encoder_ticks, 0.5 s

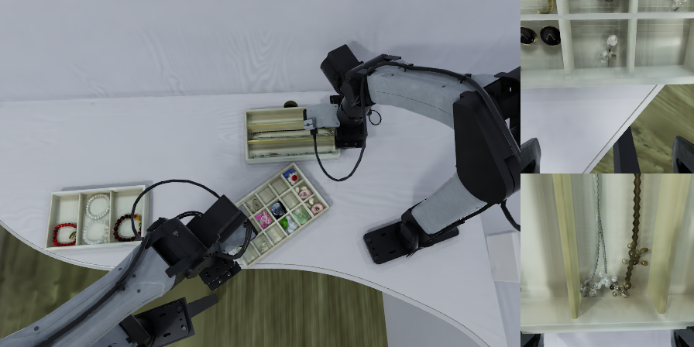R joints 9 97 54 -45 1 -64, 281 -268 20, 4 -2 -100, 96 -29 5, 83. L joints -63 82 49 -55 0 10, 103 104 59, 1 -4 -100, -96 -29 0, 83. Camera 32 -5 749, 28 -5 -96, -33 -94 -5
2156,3156,2667,1541,2064,1322,83,1327,2980,2603,1427,2053,2163,83

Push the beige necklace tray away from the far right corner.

2285,3256,2791,1508,2078,1416,83,1327,2980,2603,1427,2053,2163,82
